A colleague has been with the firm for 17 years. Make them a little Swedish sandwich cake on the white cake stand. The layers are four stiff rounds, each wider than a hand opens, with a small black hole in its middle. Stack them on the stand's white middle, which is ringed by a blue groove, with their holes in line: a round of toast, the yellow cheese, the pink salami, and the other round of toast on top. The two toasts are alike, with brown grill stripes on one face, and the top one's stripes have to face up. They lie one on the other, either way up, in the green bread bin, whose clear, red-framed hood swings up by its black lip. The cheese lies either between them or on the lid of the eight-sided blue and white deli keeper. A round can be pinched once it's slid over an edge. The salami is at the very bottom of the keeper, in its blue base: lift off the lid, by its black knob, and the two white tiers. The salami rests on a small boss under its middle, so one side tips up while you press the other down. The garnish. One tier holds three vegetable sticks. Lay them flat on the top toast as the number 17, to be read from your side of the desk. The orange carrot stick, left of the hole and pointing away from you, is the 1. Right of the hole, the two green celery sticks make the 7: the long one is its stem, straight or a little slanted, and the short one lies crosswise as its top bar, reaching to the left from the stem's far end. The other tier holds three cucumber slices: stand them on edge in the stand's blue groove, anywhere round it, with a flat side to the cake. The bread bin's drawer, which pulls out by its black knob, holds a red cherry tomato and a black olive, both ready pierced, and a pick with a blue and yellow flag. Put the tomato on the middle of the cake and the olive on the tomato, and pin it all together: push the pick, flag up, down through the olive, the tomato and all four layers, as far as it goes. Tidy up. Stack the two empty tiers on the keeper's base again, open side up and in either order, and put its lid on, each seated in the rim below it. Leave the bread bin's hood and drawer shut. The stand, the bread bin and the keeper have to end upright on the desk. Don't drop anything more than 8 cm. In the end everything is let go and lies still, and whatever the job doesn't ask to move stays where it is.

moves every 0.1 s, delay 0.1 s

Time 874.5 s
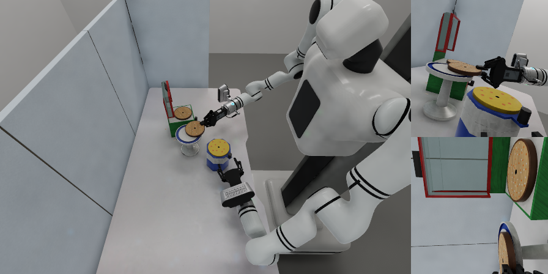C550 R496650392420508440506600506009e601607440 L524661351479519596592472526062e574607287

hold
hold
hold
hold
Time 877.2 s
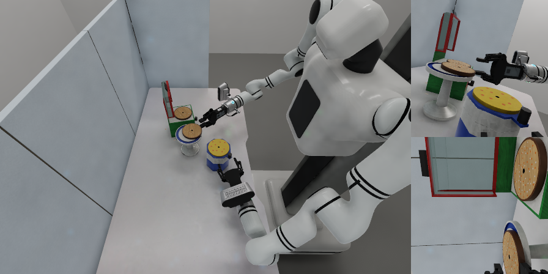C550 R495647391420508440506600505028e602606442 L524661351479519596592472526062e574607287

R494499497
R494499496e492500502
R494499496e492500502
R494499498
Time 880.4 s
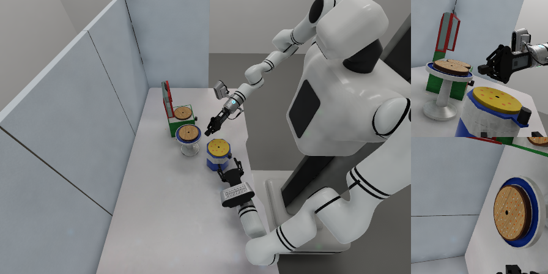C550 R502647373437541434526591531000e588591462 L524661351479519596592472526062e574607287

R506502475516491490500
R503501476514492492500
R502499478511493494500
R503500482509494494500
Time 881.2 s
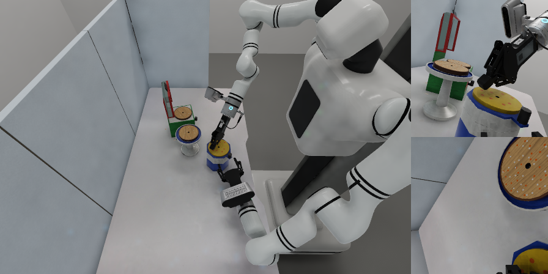C550 R507650358460570441537572559000e546565453 L524661351479519596592472526062e574607287

R501501492503498498500e492497490
R503502494503499497500
R502501495503498498500
R501501495502498498500e495497493
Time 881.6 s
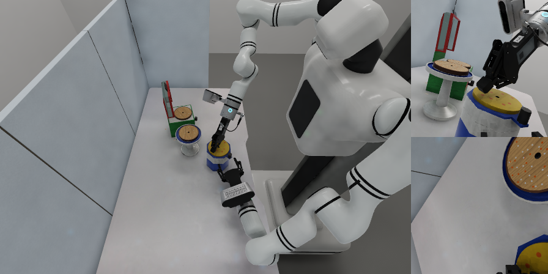C550 R508651355464574443538567564000e542561448 L524661351479519596592472526062e574607287

R501501495502499498500e497500494
R502502496502500497500
R501501498
hold
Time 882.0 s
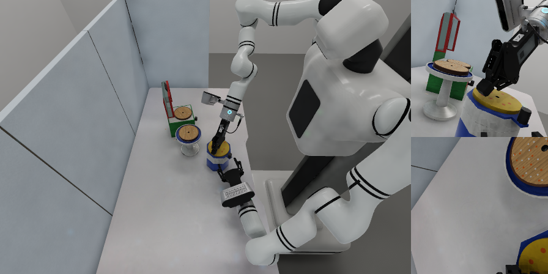C550 R509651353467577445539564566000e540560445 L524661351479519596592472526062e574607287

hold
hold
R499506499
R497510497
R499509497
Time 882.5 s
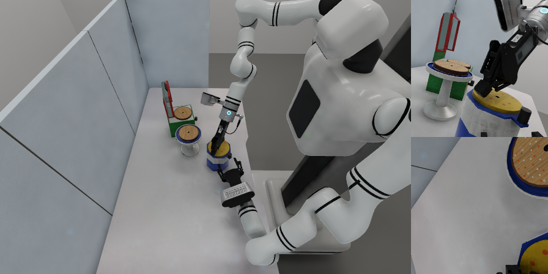C550 R508652352467577445538564566000e540560444 L524661351479519596592472526062e574607287

R500506497e505514502
R501503500e506514505
R502503503
R505502508
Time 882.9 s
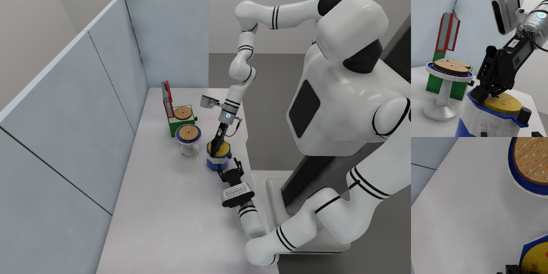C550 R508654352467577445538564567000e541564445 L524661351479519596592472526062e574607287

R507500511
R506501515
R505501516e513507517
R504501513e513508515
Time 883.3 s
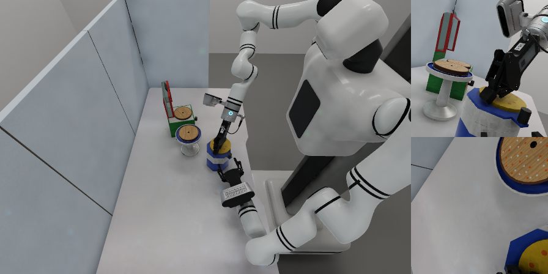C550 R511654355468577444537564567000e543565448 L524661351479519596592472526062e574607287

R505502511
R502501507
R499499503
R499487501
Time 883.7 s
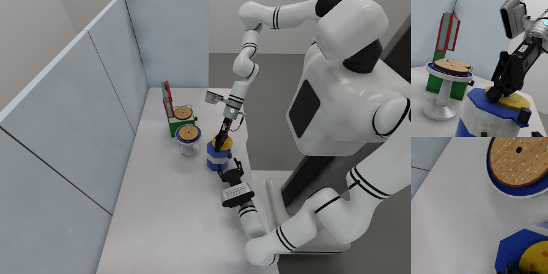C550 R512654358468577445538564567000e546566452 L524661351479519596592472526062e574607287

R499476500e499487505
R497482500e500491504
R498496503
R500501502
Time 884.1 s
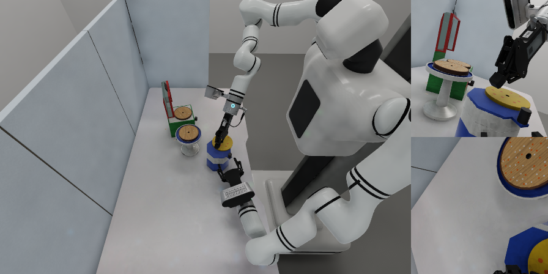C550 R512648358468577444538564566000e546564454 L524661351479519596592472526062e574607287

hold
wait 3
R507498512493500504525
R514496524486500508525
R518501536485501508519
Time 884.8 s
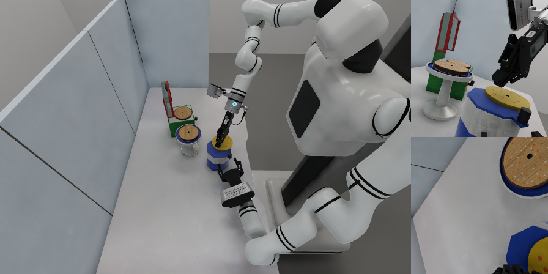C550 R514647360465571439534571562013e553566459 L524661351479519596592472526062e574607287

R518500536485502509500
R518499535484502509500
R520500535484501508500
R519500531485501507500
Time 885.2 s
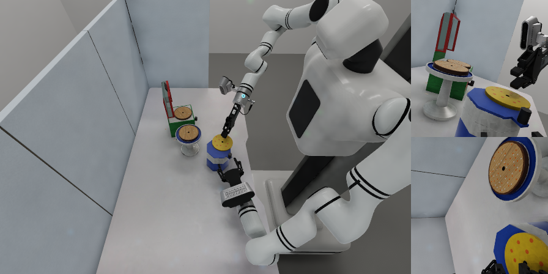C550 R521645373456549425523587544024e580575473 L524661351479519596592472526062e574607287

R517500526485501507500
R511508516485501507500
R506516508486501507500
R502517498488500507500
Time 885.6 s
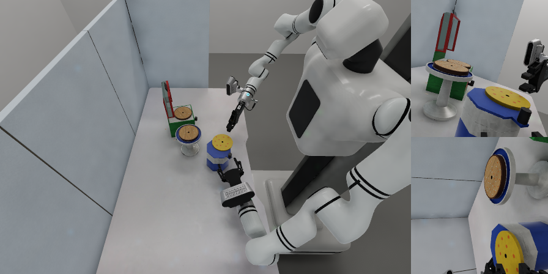C550 R526648383452528417513596525024e593582471 L524661351479519596592472526062e574607287

R500515494490499505500
R499508492493499503500
R498504490496500502500
R496502490497500502500
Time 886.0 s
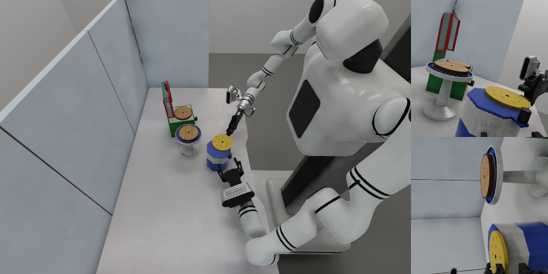C550 R526654382450516415508599514024e592594461 L524661351479519596592472526062e574607287

R496501494
R496498495
R496498495
R495499495
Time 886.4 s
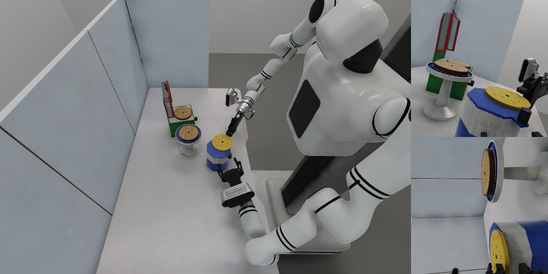C550 R525655380450514414507599512024e590596458 L524661351479519596592472526062e574607287

R495499495
R495499495
R496499495
R496499497
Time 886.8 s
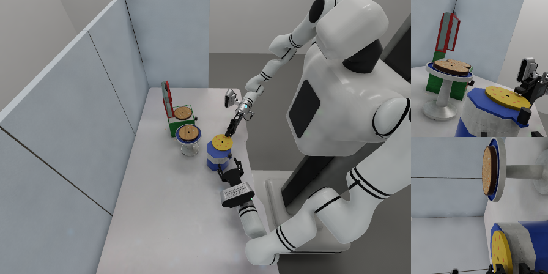C550 R524655378450514414507599512024e590597458 L524661351479519596592472526062e574607287

R497499499
R498499500
hold
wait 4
R500500500500500500476
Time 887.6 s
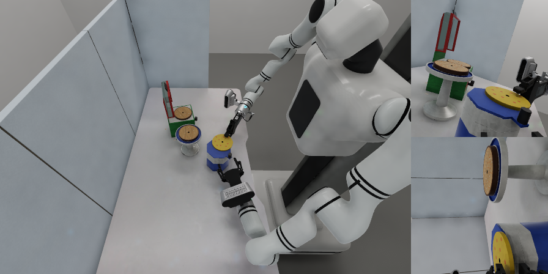C550 R523654377450514414506599512024e589597457 L524661351479519596592472526062e574607287

R500500500500500500476
R500500500500500500487
R500502501501500499493
R500502501501500499493
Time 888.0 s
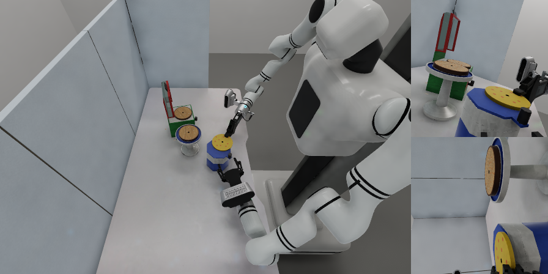C550 R523654377450513414506599511007e589597457 L524661351479519596592472526062e574607287

R501503502501500500493
R501503501
R501503501
R500490501
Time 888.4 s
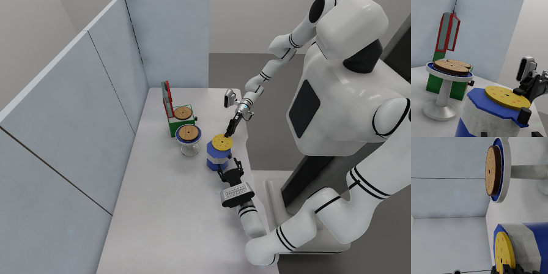C550 R523654377450513414506599512007e590596458 L524661351479519596592472526062e574607287

R500477501
R494474505499502501493
R487480508499505501494
R477486511498509501495
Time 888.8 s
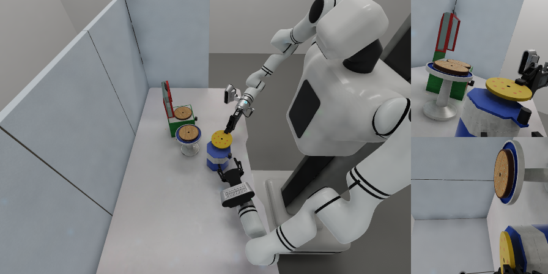C550 R522648378449515416507599513006e592593462 L524661351479519596592472526062e574607287

R471489514496512502495
R479492510497509502495
R479492508497509502495
R471491512496512503495
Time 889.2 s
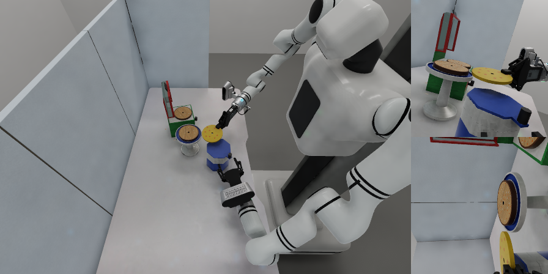C550 R512646383437513423507599511006e594593462 L524661351479519596592472526062e574607287

R472492512496512502495e508512487
R477493509497510502495
R480492507497508502495
R482493506497507502495
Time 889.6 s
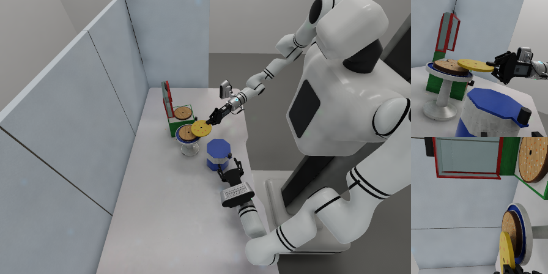C550 R501645389426510434506599508006e597597458 L524661351479519596592472526062e574607287

R487493505497505502495
R491496502497503501495
R492498502498503502495
R494496500498502502495
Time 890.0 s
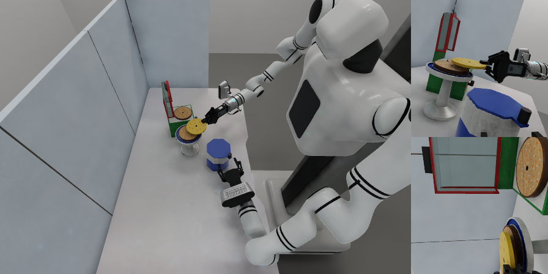C550 R497646391421509439507600506006e596599455 L524661351479519596592472526062e574607287

R497497498
R497498498
R498498498
R499497497
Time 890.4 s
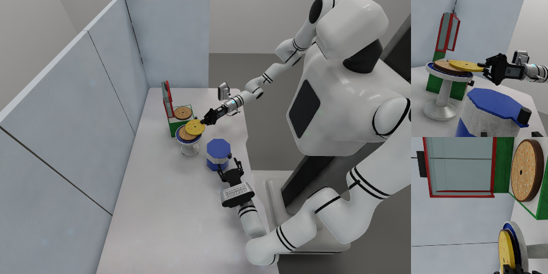C550 R496648392420509440507600506006e595600453 L524661351479519596592472526062e574607287

R499498497
R499500497
R499500497
R499499498
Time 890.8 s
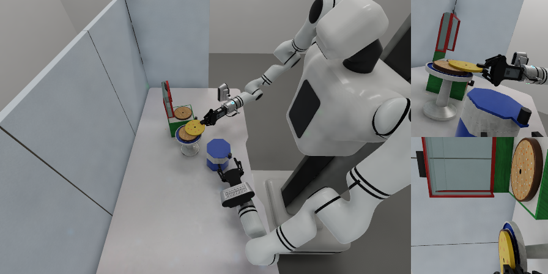C550 R495649392420507440505600505006e594601452 L524661351479519596592472526062e574607287

hold
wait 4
R500498497
R500498496
R500498497
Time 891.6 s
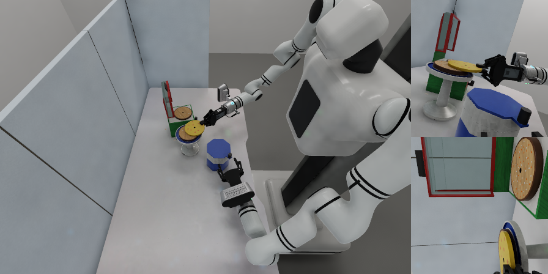C550 R495649391420507440506600505006e594601451 L524661351479519596592472526062e574607287

R500498498
R500498499
R500498499
R500498499
R500498499
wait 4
R500499500500500501522
R500499500500500501522
R500500501500500500517
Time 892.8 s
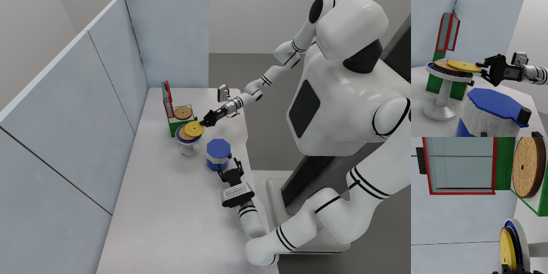C550 R495648390421507440505600505017e594602451 L524661351479519596592472526062e574607287

hold
hold
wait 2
R507500506
R515500512
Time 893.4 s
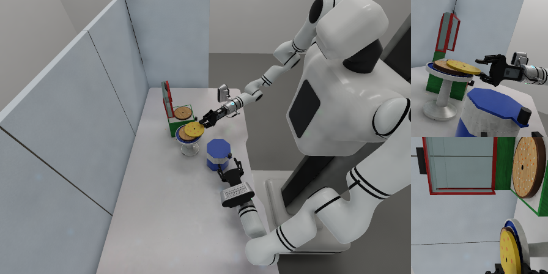C550 R496648391421506440505600504026e594602451 L524661351479519596592472526062e574607287

R513501510
R507500504
R504494500
R503493500
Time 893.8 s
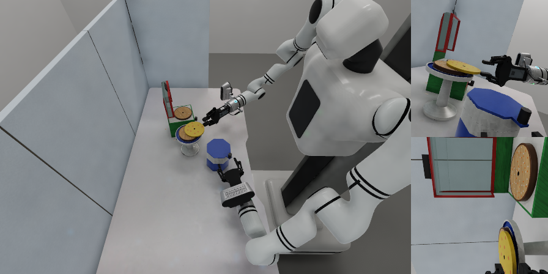C550 R499647394420506440505600504026e597600453 L524661351479519596592472526062e574607287

R501495500
R499497499
R495498497
R492499496
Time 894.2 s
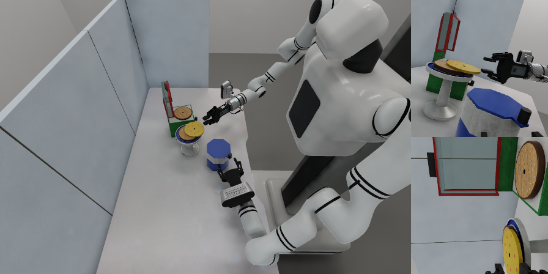C550 R499646393421507440505600505026e598599454 L524661351479519596592472526062e574607287

R489498493
R489499492
R491499493
R495500496
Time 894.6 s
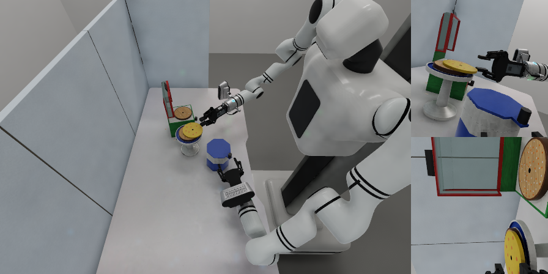C550 R496645391421507440505600505026e596600454 L524661351479519596592472526062e574607287

R495500497
R494500497
R494499496
R495499496
